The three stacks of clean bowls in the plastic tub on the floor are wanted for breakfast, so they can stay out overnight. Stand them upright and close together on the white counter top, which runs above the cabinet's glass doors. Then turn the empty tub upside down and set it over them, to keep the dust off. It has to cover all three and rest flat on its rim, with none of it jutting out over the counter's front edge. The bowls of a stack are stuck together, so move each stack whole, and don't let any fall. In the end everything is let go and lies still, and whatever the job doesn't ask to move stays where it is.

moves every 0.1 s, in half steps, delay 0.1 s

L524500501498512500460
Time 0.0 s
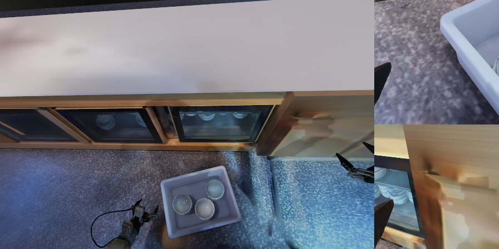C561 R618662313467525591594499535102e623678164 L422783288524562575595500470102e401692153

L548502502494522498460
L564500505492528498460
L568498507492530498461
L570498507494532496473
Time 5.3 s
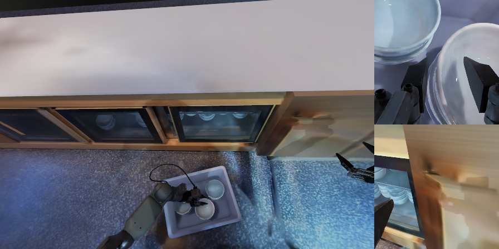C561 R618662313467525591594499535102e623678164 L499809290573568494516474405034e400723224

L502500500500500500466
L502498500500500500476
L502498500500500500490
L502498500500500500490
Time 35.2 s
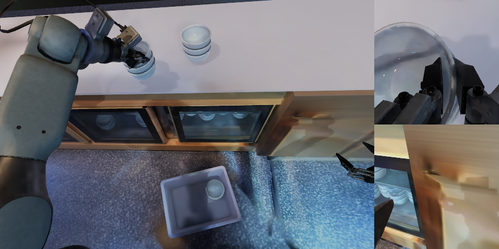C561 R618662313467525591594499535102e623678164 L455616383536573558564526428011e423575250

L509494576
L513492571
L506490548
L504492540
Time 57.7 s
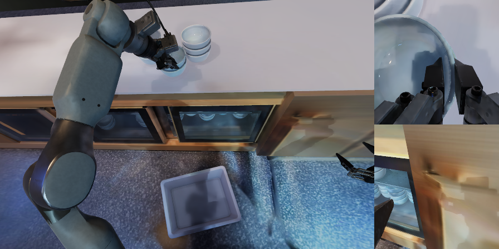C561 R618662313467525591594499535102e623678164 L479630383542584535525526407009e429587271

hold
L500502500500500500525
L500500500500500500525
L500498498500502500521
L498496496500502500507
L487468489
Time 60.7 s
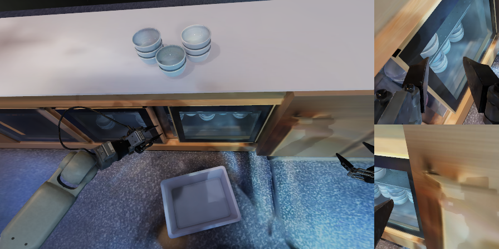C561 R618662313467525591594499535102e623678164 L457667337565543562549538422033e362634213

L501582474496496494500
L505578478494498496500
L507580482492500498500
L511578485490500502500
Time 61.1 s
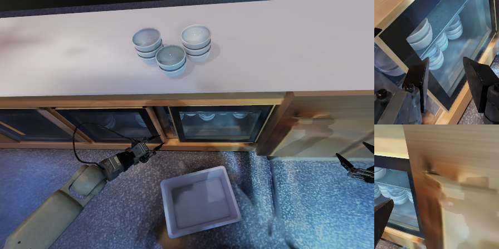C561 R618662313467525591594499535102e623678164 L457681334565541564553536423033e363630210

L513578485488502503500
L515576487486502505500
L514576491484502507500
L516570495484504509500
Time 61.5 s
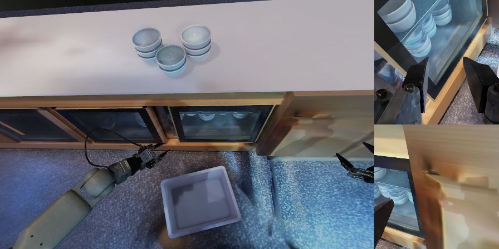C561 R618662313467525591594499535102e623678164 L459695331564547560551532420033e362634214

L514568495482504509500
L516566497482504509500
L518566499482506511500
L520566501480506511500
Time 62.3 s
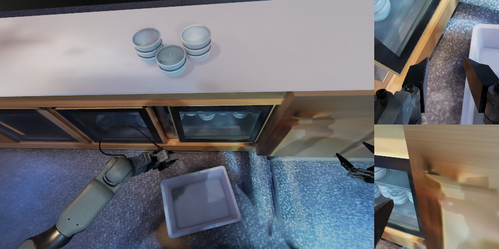C561 R618662313467525591594499535102e623678164 L465725330558572539539518410033e365673230

L520566503480510511500e527528563
L520570499480512511500e525516563
L516570501483514513500
L516572499481512513500
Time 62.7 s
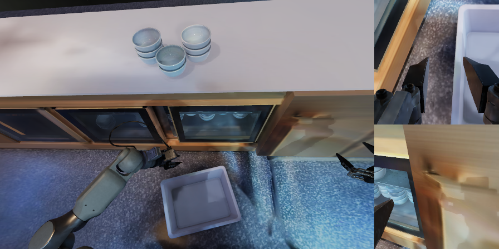C561 R618662313467525591594499535102e623678164 L469738330554580524530509405033e371681243

L516570499481512513500
L516570499481512515500
L516570499481510517500e532468579
L514570499481510521500e534444589
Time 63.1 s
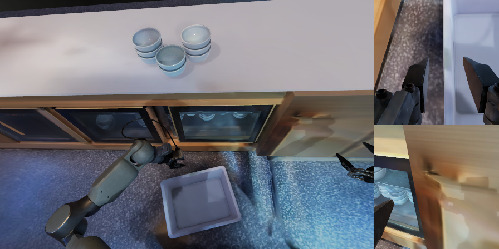C561 R618662313467525591594499535102e623678164 L473752330548587509521499402033e378682256

L510572502483508523500
L508572502483506527500
L504572500483506529500
L494546502489504521500
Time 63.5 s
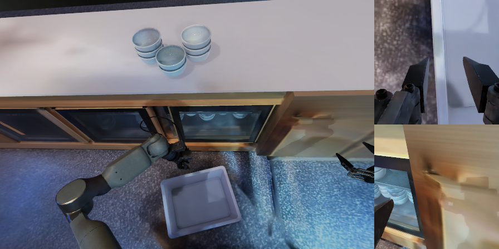C561 R618662313467525591594499535102e623678164 L478766330535594495516489402033e387670274

L492538504491500520500e559442559
L498540502491498522500e575434567
L498538502493504522500
L490528504495500516500
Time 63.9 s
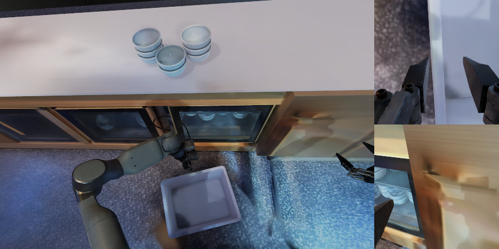C561 R618662313467525591594499535102e623678164 L479774330522597489517485403033e401659287

L496522500493498514500e558468533
L498520502495500514500
L496518504497500512500
L494518500497498512500e549478522
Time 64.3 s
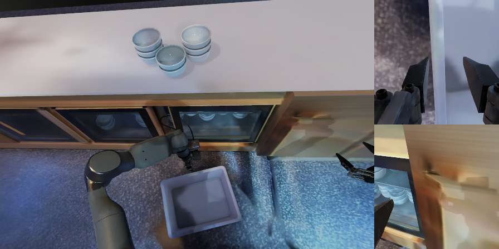C561 R618662313467525591594499535102e623678164 L479778330513598484519482403033e412654294

L496516500497498512500e553476522
L496514502496500510500
L496514504496500510500
L498510500498500506500e533490511
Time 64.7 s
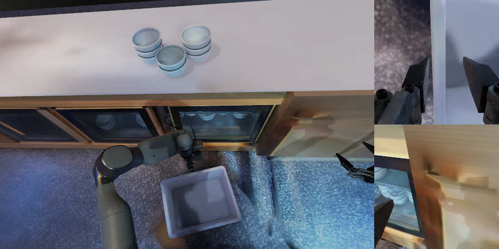C561 R618662313467525591594499535102e623678164 L479781330506598482521481404033e420651297

L498504498e516490505
L492500500
hold
hold
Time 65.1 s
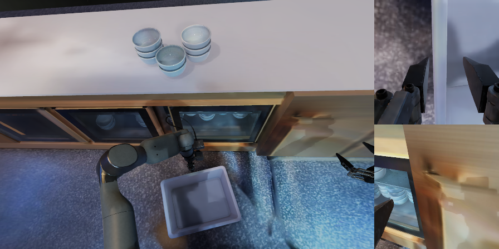C561 R618662313467525591594499535102e623678164 L479782330505598482521481404033e424650299

L500528494498500502517
L502558490498500502517
L501576484498500500512
L499574484e532536507
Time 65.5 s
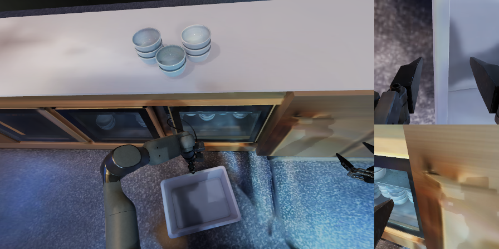C561 R618662313467525591594499535102e623678164 L480789329504598482521481404048e426654299

L498544492e532508507
L496538494
L498540496
L501546488
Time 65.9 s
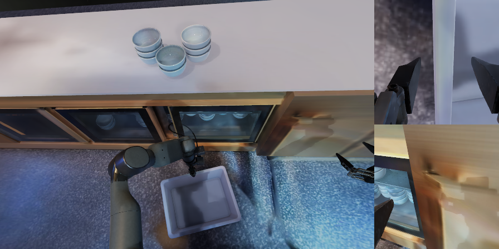C561 R618662313467525591594499535102e623678164 L480799328505598482521481404049e431659300

L502528490
L500522496e520504503
L500522498e522502503
L496522496
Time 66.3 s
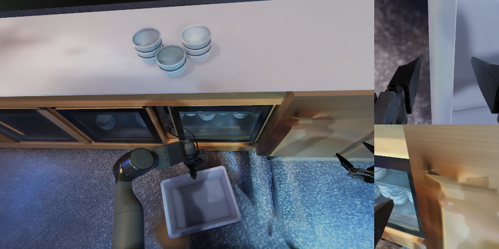C561 R618662313467525591594499535102e623678164 L481805326505598481522480404049e433662300

L496518496
L502516494
L502516496
L502516496
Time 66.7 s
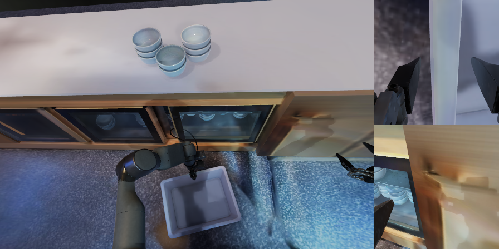C561 R618662313467525591594499535102e623678164 L480808326504598481521481404049e435664300

L500516496
L500510496e512500501
L500504498e510496502
hold
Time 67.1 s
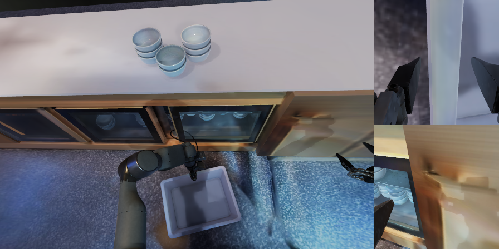C561 R618662313467525591594499535102e623678164 L480810325505598481522480404049e436666300

hold
hold
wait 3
L502500500500500500460
L500500500500500500460
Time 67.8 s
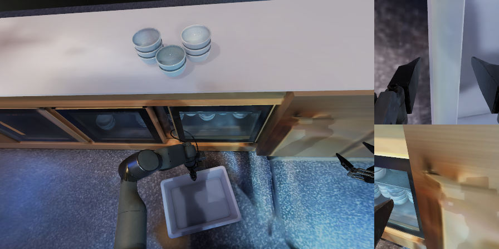C561 R618662313467525591594499535102e623678164 L480810325504598481522481404045e437665300

L500500500500498500461
L500500498500498500480
L500500500500500500491
L500500500500500500491
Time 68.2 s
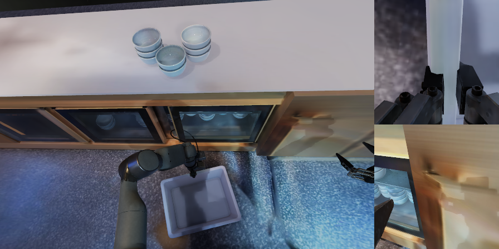C561 R618662313467525591594499535102e623678164 L480810325504598481522481404010e437665300

L500500500500500500491
L500500500
hold
L500478498502500500491
L498456498
L498426498510498498491
L498410496518498495491
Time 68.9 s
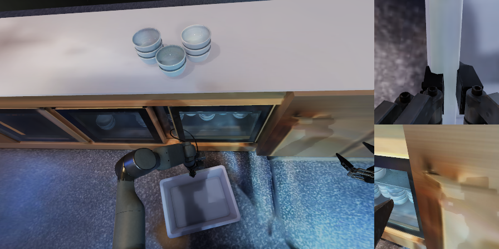C561 R618662313467525591594499535102e623678164 L480807325504598482521482404010e435662300

L501394480526500493491
L503390474532502493491e423396473
L503396468532502493491e432404467
L499406468534502492491
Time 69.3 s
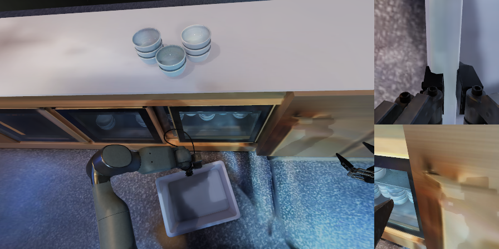C561 R618662313467525591594499535102e623678164 L477785327507600507523505403010e418643296

L491420470534500492491
L495424468534502492491e452446464
L497428468534502492491e469448469
L493430472536502492491
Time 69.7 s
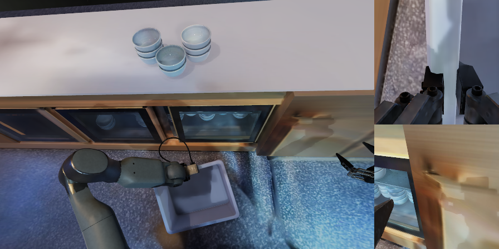C561 R618662313467525591594499535102e623678164 L475769324511594533524530408010e406632289

L489436474536500492491
L491440472534500492491e477486481
L493442472534500492491e489490488
L491442476536500494491
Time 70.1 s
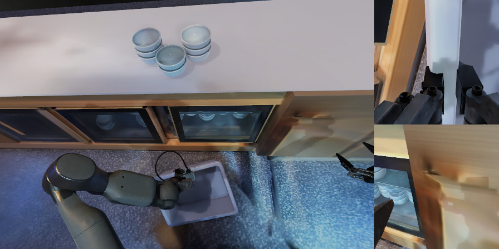C561 R618662313467525591594499535102e623678164 L472756321515581557526553419010e400629284

L489448474536500494491
L489454474534500492491
L487458475534500492491
L485458477534500492491
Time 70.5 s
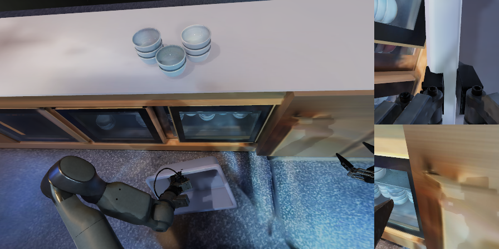C561 R618662313467525591594499535102e623678164 L470744319518561577528572437010e397634283

L485462475534500494491
L485462477536500494491e455588474
L485462477536500494491e396622411
L477462479534496492491
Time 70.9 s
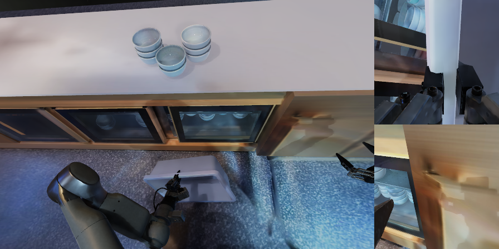C561 R618662313467525591594499535102e623678164 L468735315522537590531585458010e391648279

L473460483536494492491
L479456483538496494491e437588383
L475454481538496494491e451576386
L475454481538494494491
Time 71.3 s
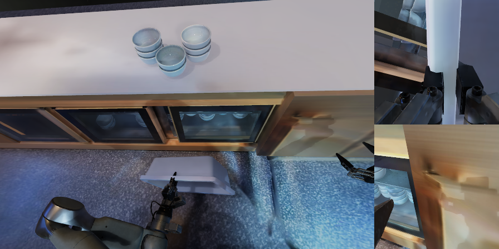C561 R618662313467525591594499535102e623678164 L464726311522511597535592482010e374669256

L475450481538494494491
L477444479538494494491
L475438477540492496491e488550400
L475434475540490496491e496550400
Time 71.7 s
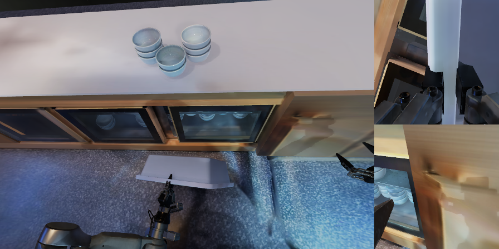C561 R618662313467525591594499535102e623678164 L461715306520484597538592507010e369680238

L473430473538488496491
L477424471538488498491
L479412469540486498491
L479408469540484498491
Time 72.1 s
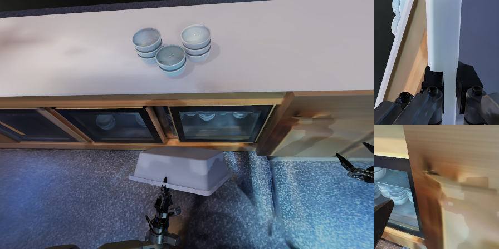C561 R618662313467525591594499535102e623678164 L458702300514459590538586533010e369688220

L478402467540484500491
L478400465538484500491
L480394465538482500491
L482390465538482502491
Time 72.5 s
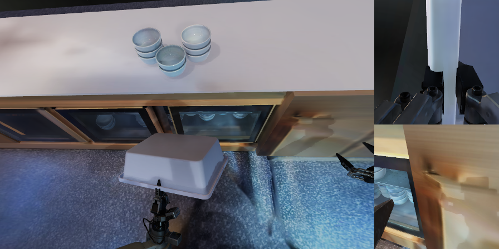C561 R618662313467525591594499535102e623678164 L455684294506437577533575558010e373694207

L482386465538482502491
L484384465538484502491
L483384469538482502491
L487386473536482504491e542538454
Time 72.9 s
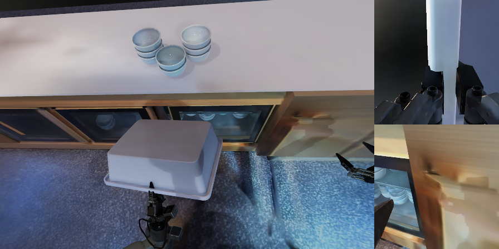C561 R618662313467525591594499535102e623678164 L453663288501420560523558578010e378700197

L487402479530486503491
L487416481526488503491
L495450486516494501491e518518493
L494476490508498500491e512510491
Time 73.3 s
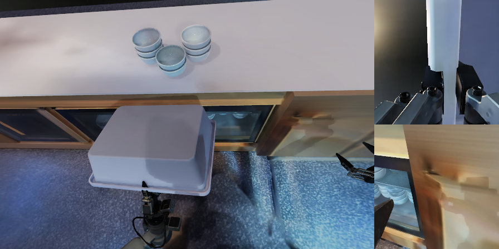C561 R618662313467525591594499535102e623678164 L451647285499411545514544589010e383706193

L498492494
L500490492
L500490492
L500490492
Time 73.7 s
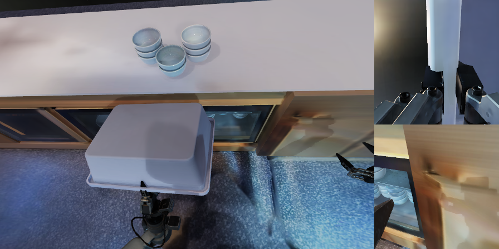C561 R618662313467525591594499535102e623678164 L451646285499410544514544589010e385707192

L500490492
L500490492
L498458490514496501491
L497426488524490505491
L498394496532488507491e532548541
L500384506534488506491e543558562
L501384526536490504491
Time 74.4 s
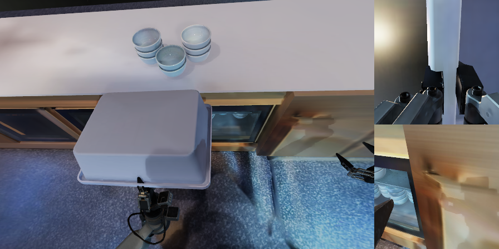C561 R618662313467525591594499535102e623678164 L452632286500405531507531595010e388712199

L506392546534494504491
L511418562524496503491e568552625
L515438561518498501491e583550602
L507456566512500497491
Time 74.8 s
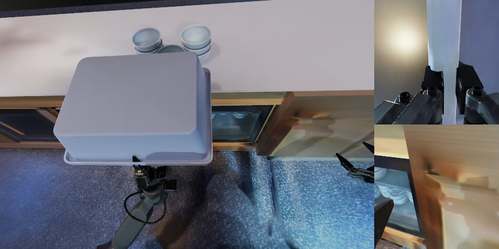C561 R618662313467525591594499535102e623678164 L454615294503401513503513599010e397721219

L509462564510500500491
L513470565506500500491e565516575
L513474567506502498491e575516571
L507476570504502496491
